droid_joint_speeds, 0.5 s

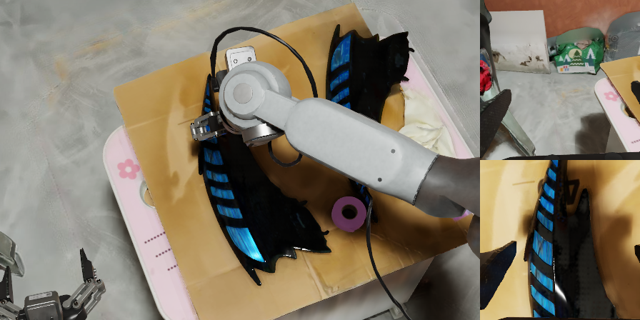R joints 0 67 -39 60 120 -40 62, 680 -146 100, 31 -4 -95, -16 -99 -1, 100. L joints 77 -77 -29 -115 -12 22 3, 540 201 218, 95 -15 -28, -15 -99 1, 100. Camera 104 86 1271, 40 -17 -90, -39 -92 0

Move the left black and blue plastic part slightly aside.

[0.17, 0.14, -0.28, -0.28, 0.18, 0.05, -0.09, 0.00, 0.00, 0.00, 0.00, 0.00, 0.00, 0.00, 0.00, 0.01]
